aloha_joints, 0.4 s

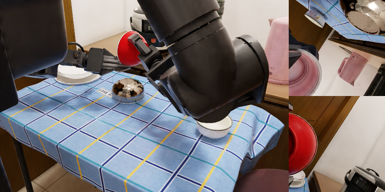R joints 0 -37 41 -96 -81 7 39, 361 -16 211, 42 89 16, 52 -9 -85, 102. L joints 10 29 -29 -93 136 37 3, 326 1 156, 46 -88 -8, 51 19 84, 6. Camera -320 -497 496, 73 48 -49, 55 -83 0
[0.170, 0.508, -0.500, -1.620, 2.365, 0.651, 0.055, 0.06, 0.004, -0.637, 0.718, -1.676, -1.420, 0.123, 0.674, 0.96]

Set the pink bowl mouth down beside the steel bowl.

[0.171, 0.508, -0.498, -1.621, 2.367, 0.651, 0.055, 0.00, 0.001, -0.639, 0.721, -1.676, -1.421, 0.129, 0.682, 0.80]
